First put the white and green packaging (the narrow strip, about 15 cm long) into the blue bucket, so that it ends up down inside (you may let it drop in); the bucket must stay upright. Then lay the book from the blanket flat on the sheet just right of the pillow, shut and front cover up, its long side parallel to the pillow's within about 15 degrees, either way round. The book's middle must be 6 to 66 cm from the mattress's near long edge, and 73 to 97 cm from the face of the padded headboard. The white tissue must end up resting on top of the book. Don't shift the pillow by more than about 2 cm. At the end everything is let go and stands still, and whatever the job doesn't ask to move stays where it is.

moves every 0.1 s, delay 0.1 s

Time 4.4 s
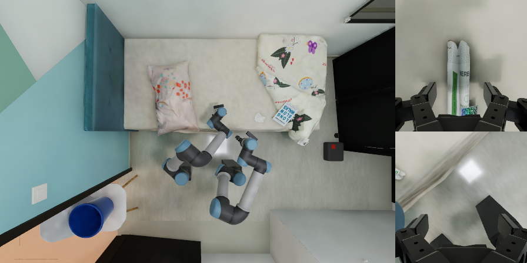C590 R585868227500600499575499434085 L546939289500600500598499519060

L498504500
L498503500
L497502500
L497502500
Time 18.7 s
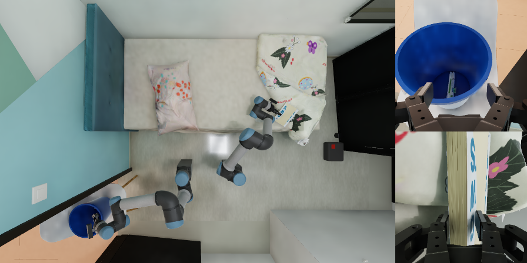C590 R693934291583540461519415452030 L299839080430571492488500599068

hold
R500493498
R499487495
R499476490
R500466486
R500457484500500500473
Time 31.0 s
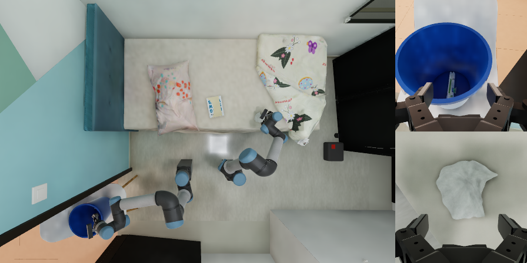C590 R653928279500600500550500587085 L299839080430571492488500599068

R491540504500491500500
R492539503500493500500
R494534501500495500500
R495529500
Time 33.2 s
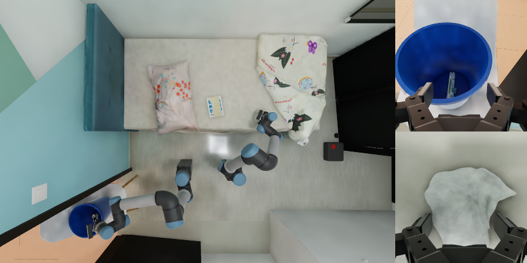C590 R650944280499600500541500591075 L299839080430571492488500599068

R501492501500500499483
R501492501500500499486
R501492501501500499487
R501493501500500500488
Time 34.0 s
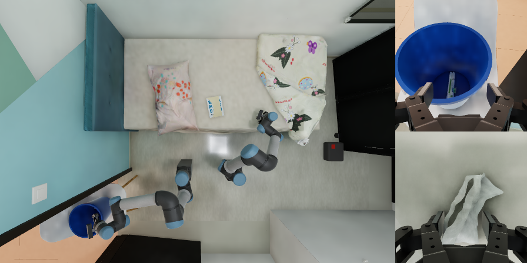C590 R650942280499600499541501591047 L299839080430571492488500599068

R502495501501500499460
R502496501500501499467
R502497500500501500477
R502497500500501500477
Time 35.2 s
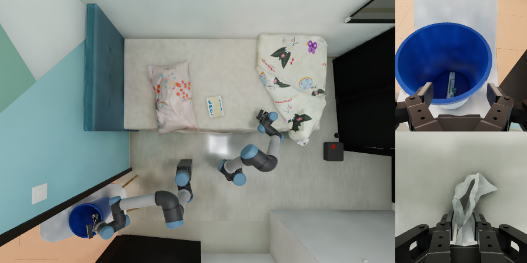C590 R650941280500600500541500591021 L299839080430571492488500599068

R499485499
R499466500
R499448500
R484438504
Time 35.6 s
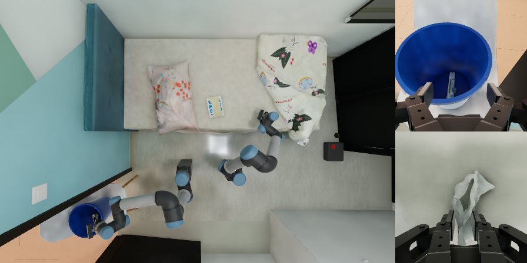C590 R650937280500600500541500591021 L299839080430571492488500599068

R469433508
R442448515
R419463521
R402479525
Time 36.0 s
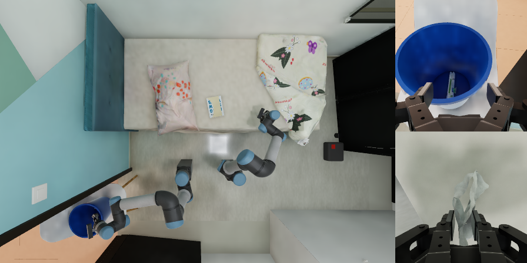C590 R646924281500600500541500591021 L299839080430571492488500599068

R391490528
R386496528
R383500528
R381502528
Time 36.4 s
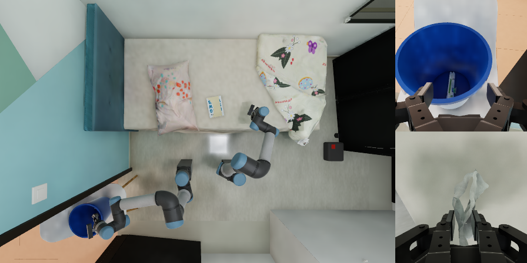C590 R620919289500600500541500591021 L299839080430571492488500599068

R381503528
R381504528
R381505528
R381505528
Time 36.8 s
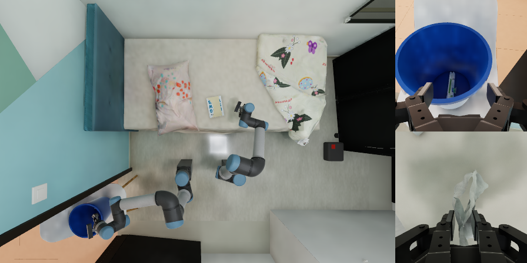C590 R596919295500600500541500591021 L299839080430571492488500599068

R381505528
R385506527
R390508526
R410516520
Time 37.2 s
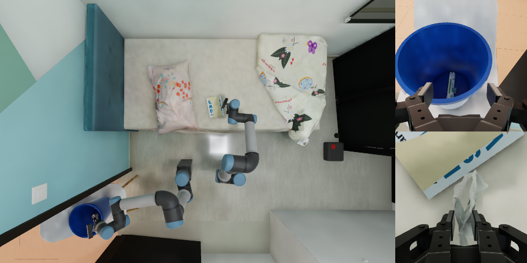C590 R568920303500600500541500591021 L299839080430571492488500599068

R429524515
R453527509
R471528505
R484522502
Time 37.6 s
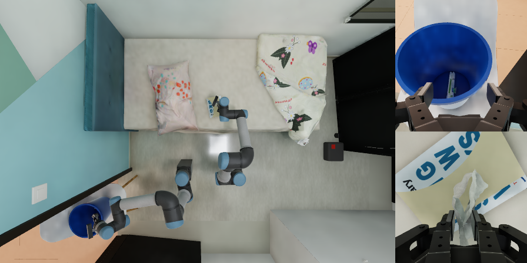C590 R547924308500600500541500591021 L299839080430571492488500599068

R491516501
R494510500
R496507499
R497505499
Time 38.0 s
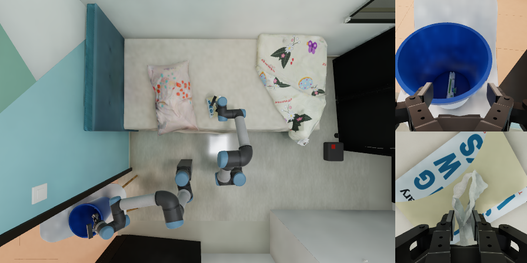C590 R545927309500600500541500591021 L299839080430571492488500599068

R497504499
R497504499
R498503499
R499502499
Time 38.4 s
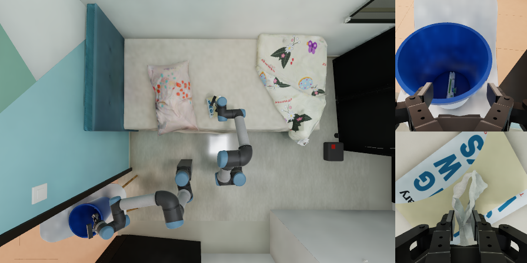C590 R544928309500600500541500591021 L299839080430571492488500599068

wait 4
R500503499
R500507499
R500509500
R500511500
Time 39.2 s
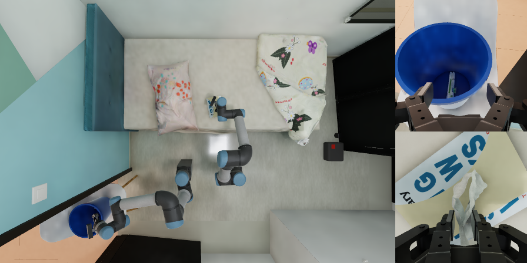C590 R544929309500600500541500591021 L299839080430571492488500599068

R500509500500500500530
R500506500500500500530
R500503500500500500540
R500502500500500500540
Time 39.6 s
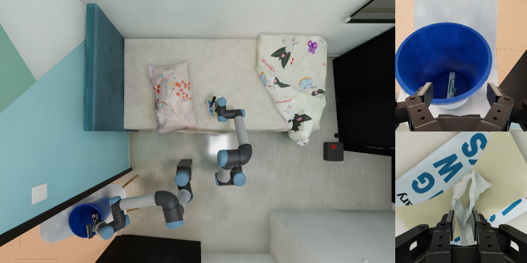C590 R544931309500600500541500591024 L299839080430571492488500599068

R500500500500500500540
R500500500500500500540
R500491500500500500528
R500483500500500500524
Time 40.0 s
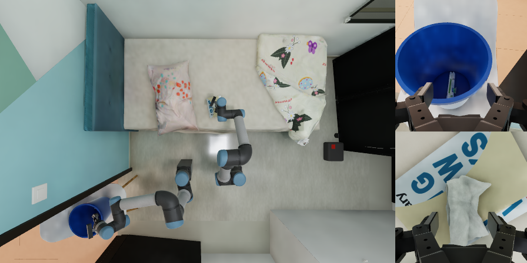C590 R544932309500600500541500591064 L299839080430571492488500599068

R501466498500500500519
R501449497501500500506
R503430489
R506416481
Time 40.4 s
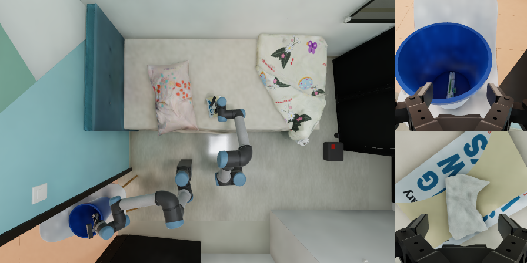C590 R544926308500600499541501591085 L299839080430571492488500599068

R507415476
R508417474
R508432478
R507446482
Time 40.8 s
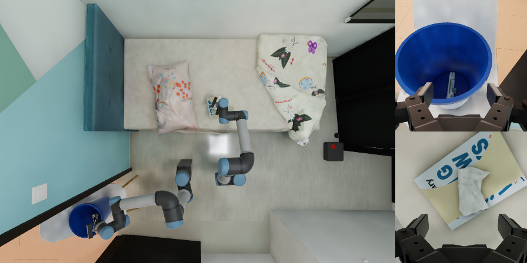C590 R545908302500600499541501591085 L299839080430571492488500599068

R505463488
R504476494
R503484497
R503489500
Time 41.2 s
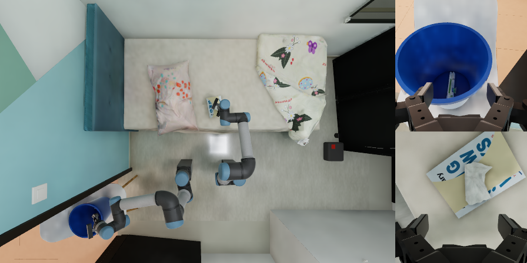C590 R546899299500600499541501591085 L299839080430571492488500599068

R503492501
R502493501
R502494501
R502495501
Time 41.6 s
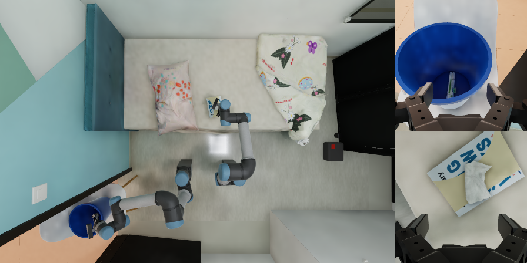C590 R546898298500600500541500591085 L299839080430571492488500599068

R501497501
hold
hold
hold
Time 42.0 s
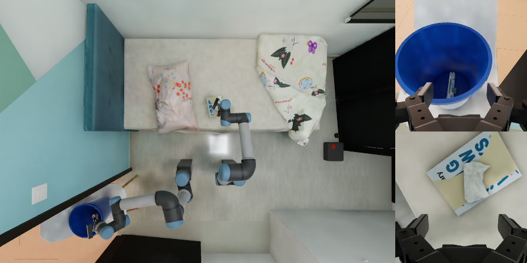C590 R546896299500600500541500591085 L299839080430571492488500599068

hold
hold
hold
hold
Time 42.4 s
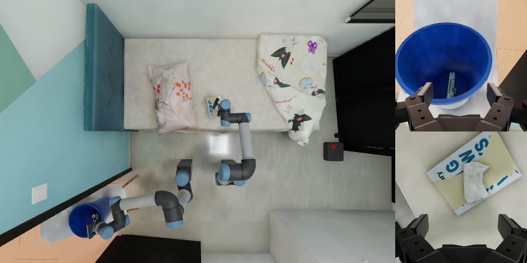C590 R546896299500600500541500591085 L299839080430571492488500599068

hold
hold
hold
hold
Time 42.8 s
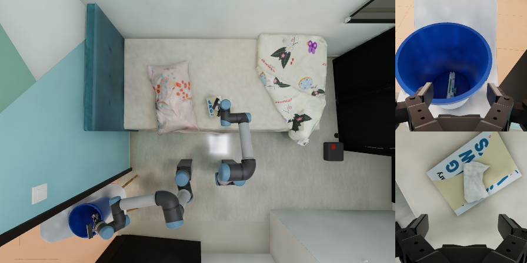C590 R546896299500600500541500591085 L299839080430571492488500599068

hold
hold
hold
hold
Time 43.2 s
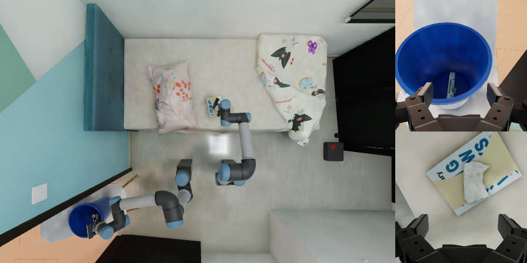C590 R546897299500600500541500591085 L299839080430571492488500599068

hold
hold
hold
hold
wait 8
done
